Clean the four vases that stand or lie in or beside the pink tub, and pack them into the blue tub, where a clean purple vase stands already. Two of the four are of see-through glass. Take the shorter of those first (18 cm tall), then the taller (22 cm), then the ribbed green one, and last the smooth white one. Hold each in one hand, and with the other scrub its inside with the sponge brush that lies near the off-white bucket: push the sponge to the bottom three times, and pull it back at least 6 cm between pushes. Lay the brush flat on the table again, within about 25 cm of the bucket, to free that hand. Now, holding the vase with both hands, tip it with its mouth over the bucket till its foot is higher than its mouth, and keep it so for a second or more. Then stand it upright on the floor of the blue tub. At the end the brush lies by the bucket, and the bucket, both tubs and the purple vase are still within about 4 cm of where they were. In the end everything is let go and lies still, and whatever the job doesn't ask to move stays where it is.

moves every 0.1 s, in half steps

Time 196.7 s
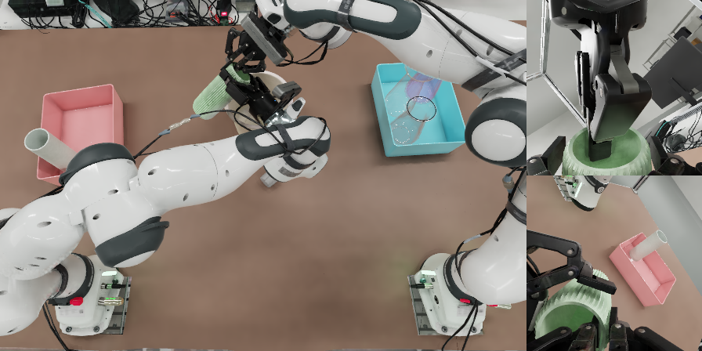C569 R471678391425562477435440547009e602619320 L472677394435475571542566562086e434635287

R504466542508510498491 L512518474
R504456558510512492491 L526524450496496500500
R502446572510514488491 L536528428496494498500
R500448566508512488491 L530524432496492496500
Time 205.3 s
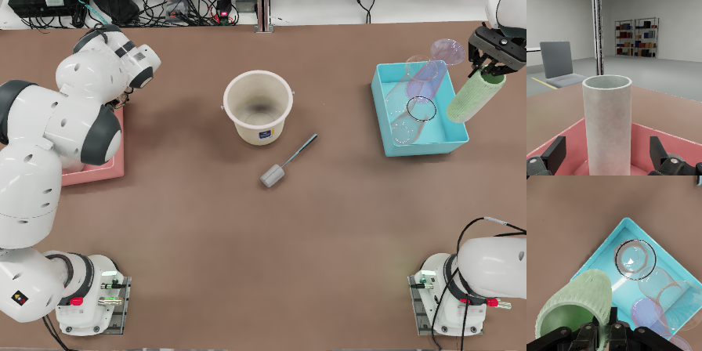C569 R634680385498600499428500570009e628590268 L342724372426521436435500576086e401633326

R510484504506500500491 L502500492
R510484504506500500491 L502500492
R510484504506500500491 L502500492
R510484504506500500491 L502500492
R510484504506500500491 L502500492
R510484502 L502500494
R506488500 L500498494
R504494498 L500498494
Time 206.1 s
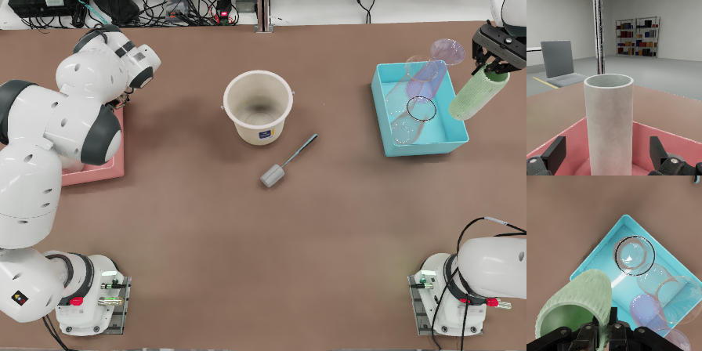C569 R635678386498600501429498570009e628590267 L342724372426521436435500576086e401633326

L500498494
L500498494
L500498494
L500498496
L500498496
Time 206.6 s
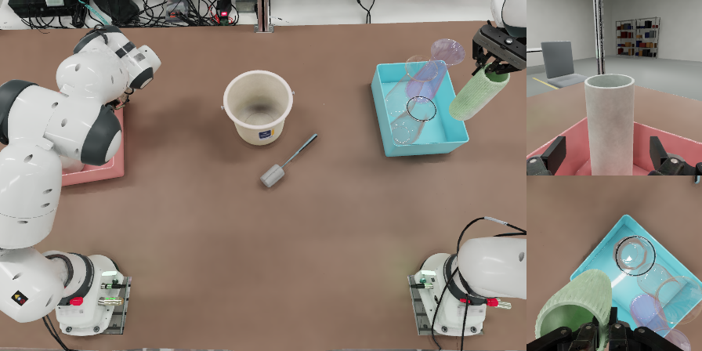C569 R635678386498600501429498570009e628590266 L342724371426521436435500576086e401633326

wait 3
R500514500
R500528502
R500556502500502502491
R500580502
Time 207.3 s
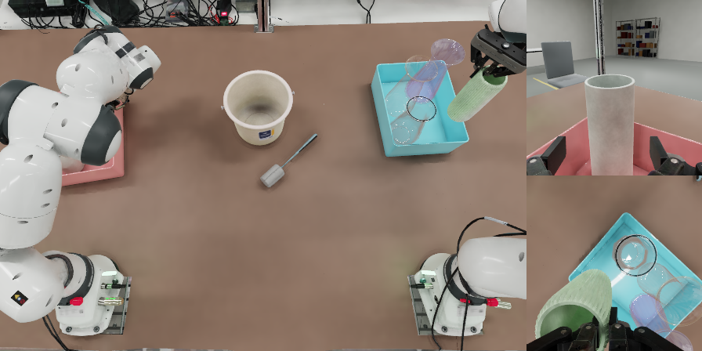C569 R636682385498600502429498570009e628590266 L342724371426521436435500576086e401633326

R498572504
R496582506
R496588510
R496592512
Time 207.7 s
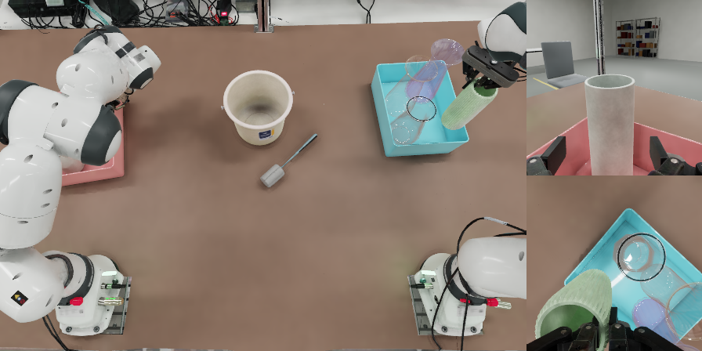C569 R636693385498600503429497570009e629590268 L342724371426521436435500576086e401633326

R494602512
R494606512
R494602512
R492594512
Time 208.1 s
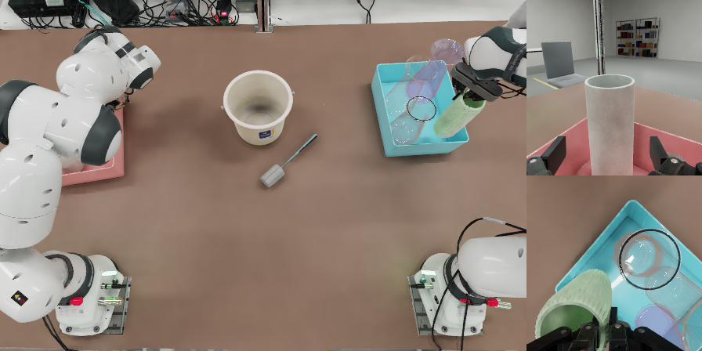C569 R637707385499600502429497570009e629591273 L342724371426521436435500576086e401633326

R492582510
R492570510
R492558510
R492550510
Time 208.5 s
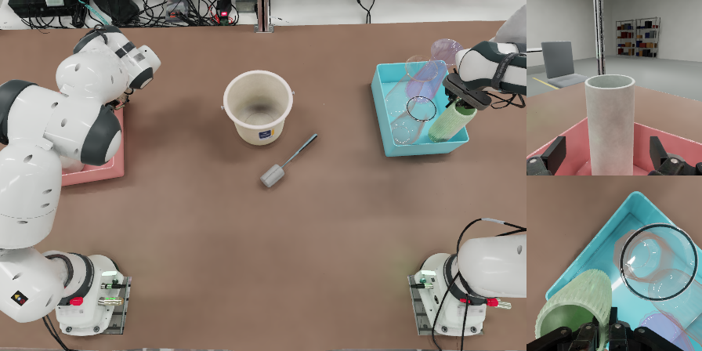C569 R637716385499600502429497570009e629592279 L342724371426521436435500576086e401633326

R492536510
R492532508
R492530508
R492532508
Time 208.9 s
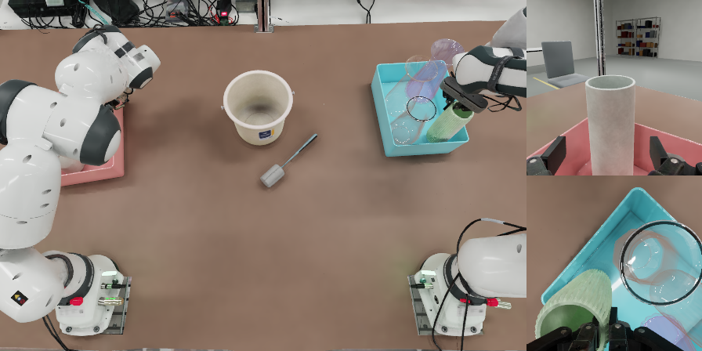C569 R637719385499600502429497570009e630592281 L342724371426521436434500576086e401633326

R492534508
R490536508
R490532508
R492526508
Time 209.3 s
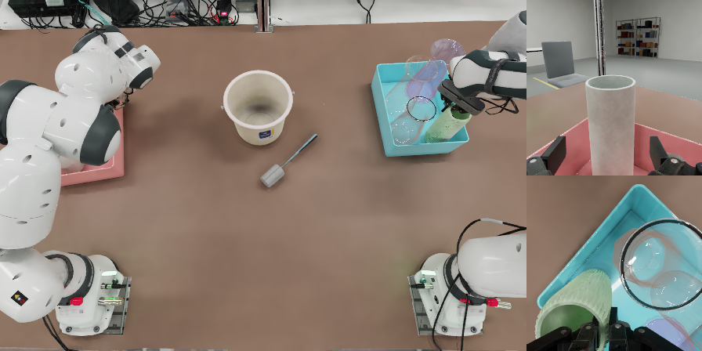C569 R637722385499600502429497570009e630592282 L342724371426521436434500576086e401633326

R492520508
R492516506
R492514506
R492514506
R492514506
R492514506
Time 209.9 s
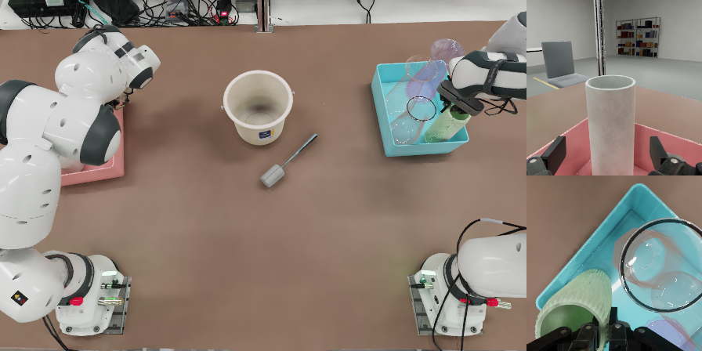C569 R636723385499600502428498570009e630593283 L342724371426521436434500576086e401633326

R492512508
R494510508
R496504508
R496500510
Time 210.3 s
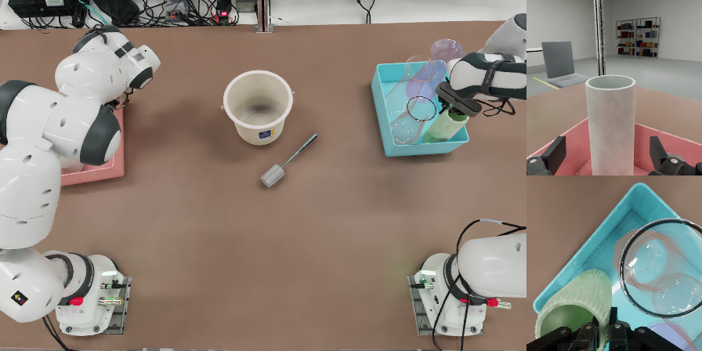C569 R636725385499600501428498570009e630593284 L342724371426521436434500576086e401633326

R496498508
R496498508
R496498508
R496498508
R494498508
R494498508
R494500504
R496500502
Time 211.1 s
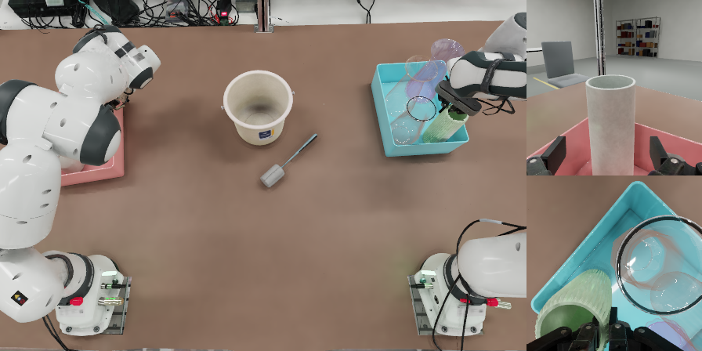C569 R636724386498600502428498570009e630593285 L342724371426521436434500576086e401633326

hold
hold
R496498502
hold
hold
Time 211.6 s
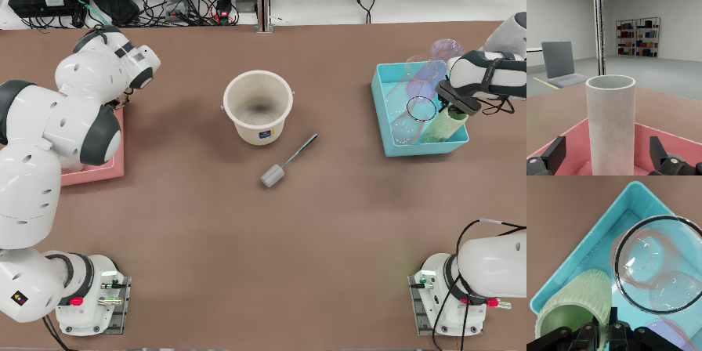C569 R636724386498600502429497570009e630593285 L342724371426521436434500576086e401633326

hold
hold
hold
R500498498498502500517
R500498496498500500517
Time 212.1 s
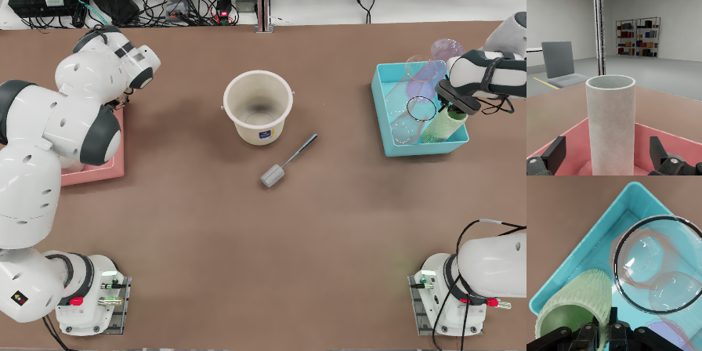C569 R636724386498600501429497570013e630593285 L342724371426521436434500576086e401633326

R500498498498500500517
R500498496498502500509
R500488492 L496500500
R500476490 L494502498
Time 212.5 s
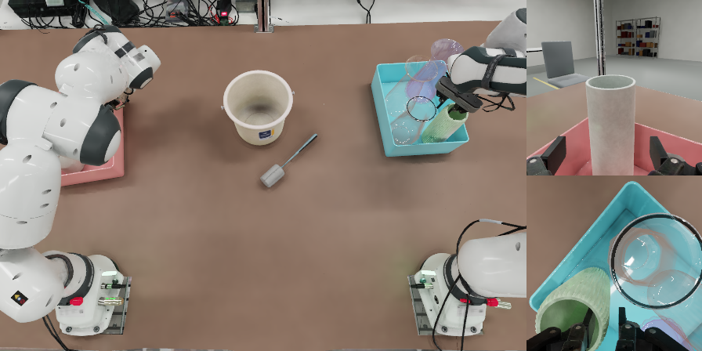C569 R636723387497600501429497570026e630593285 L342724371426521436434500576086e401633326

R496448490 L492502494
R492424488498502502500 L488504490
R490422484 L486504490
R464430484496502510500 L482504488
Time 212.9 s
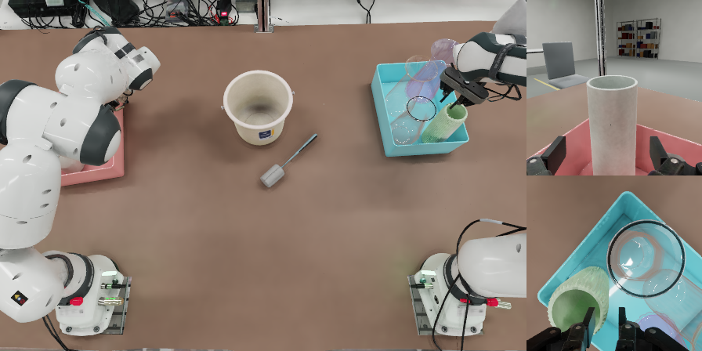C569 R635716388497600500429498570026e630592283 L342724370426520435434500575086e401633326

R438446482492502518500 L480504488
R418458482488502522500 L476504486
R440476486490500516500 L480502490
R438490490490498514500 L478500488
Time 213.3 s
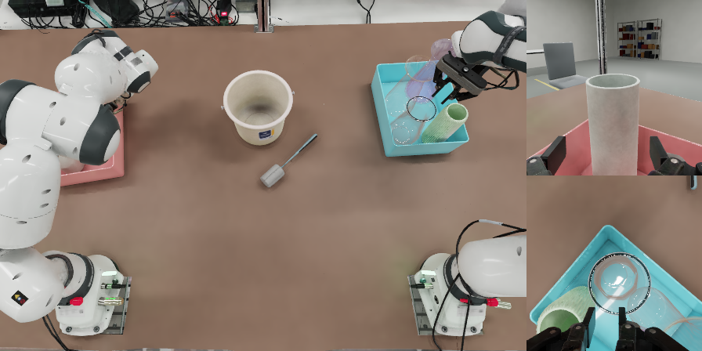C569 R624707387487599496431494572026e629592280 L340725368427520435434500575086e401633326

R430502490488500516500 L476500486e502482488
R416508492486500518500 L472500484e502482486
R434512496488498514500 L474498486
R432522500488498512500 L476498482
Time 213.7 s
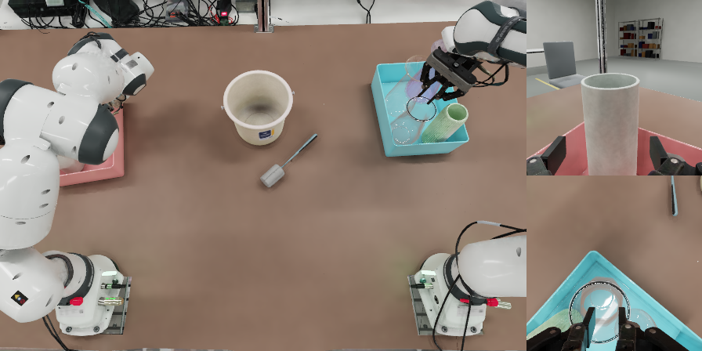C569 R612706386477597490431491572026e628592282 L337727366427520435433500574086e400632326

R426528500486500512500 L476498480
R416532498484500514500 L474498478
R432530500486500510500 L478496482
R432532500486500508522 L476494482
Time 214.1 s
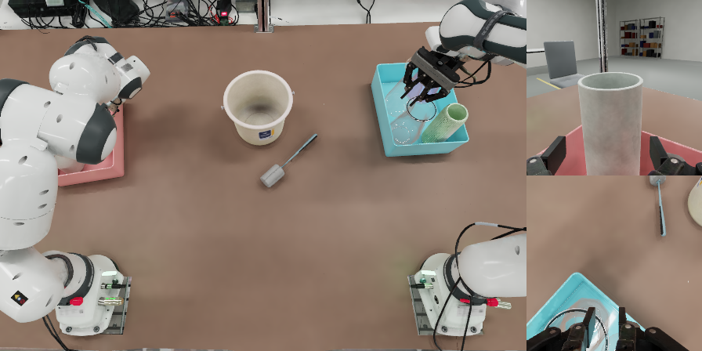C569 R601708385471595485431490572026e627593286 L334728363428520434433501574086e400631325

R428536500484502510523 L474494482502506500500
R418538500484504510522 L470494480502506500500
R434534500486504508510 L474492484502506500500
R434538500484504506500 L474492486500508500500e510484482
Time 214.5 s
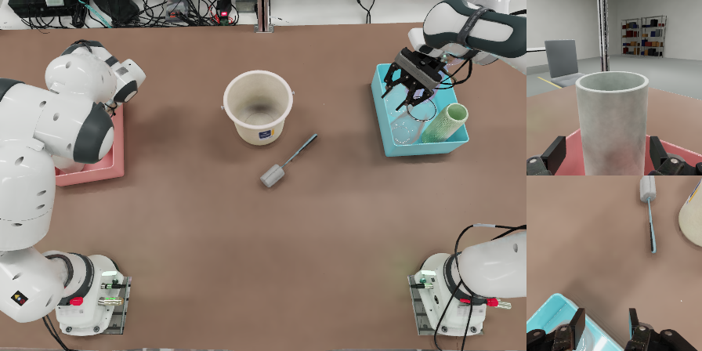C569 R589711385465591479431490572048e625596293 L331729360428521433432501573086e399629325

R430542498484504508500 L474490490500508502500e512486482
R420546498482504510500 L472490488500508502500
R436540498484504506500 L478490492500508500500
R436546498484504506500 L478492494500508500500
